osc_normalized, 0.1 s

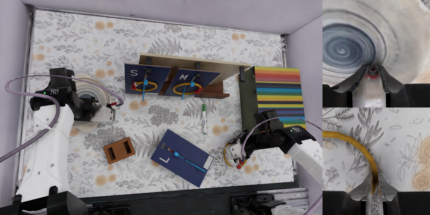R 254 -216 18, -22 41 -88, 91 42 -3, 7. L 381 394 25, 0 -11 -99, -100 6 0, 14. Camera 315 218 702, 12 -19 -97, -1 -98 19

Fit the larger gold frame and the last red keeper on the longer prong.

[0.004, -0.004, 0.020, 0.000, 0.000, 0.000, 1.00, -0.003, -0.005, 0.025, 0.000, 0.000, 0.000, 1.00]
